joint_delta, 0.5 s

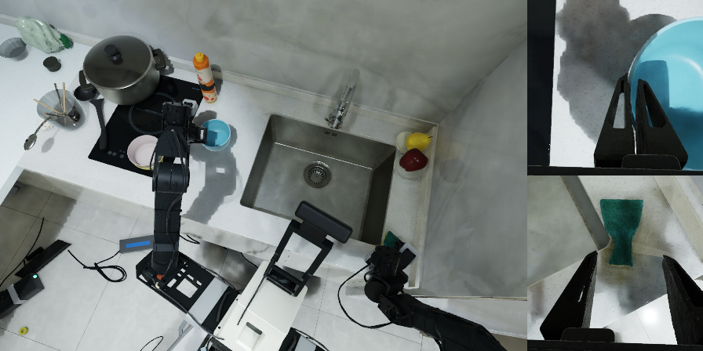R joints 45 76 -29 -22 -53 29, 313 -235 107, 69 -17 -71, -25 -97 -1, 49. L joints 38 84 -45 -17 -29 -1, 368 491 93, 63 10 -77, 27 -96 9, 4. Camera 36 23 1006, 31 19 -93, 53 -85 0

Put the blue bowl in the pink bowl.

R500500500500500500501 L643490514531360584496
